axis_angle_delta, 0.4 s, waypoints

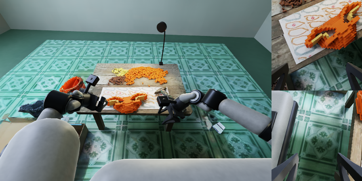R 421 -61 96, -10 61 -79, 98 18 1, 59. L 491 245 145, 60 -32 -73, -47 -88 0, 89. Base. Camera 66 58 641, 70 1 -71, 0 -100 -1

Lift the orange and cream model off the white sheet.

right position: 0.0 0.1 0.0; rotation: 0.62 -0.47 -0.63 0.3; gripper: 6.0
left position: 0.1 0.0 0.0; rotation: -0.14 -0.99 -0.02 0.1
base: 1.9 0.7 0.1
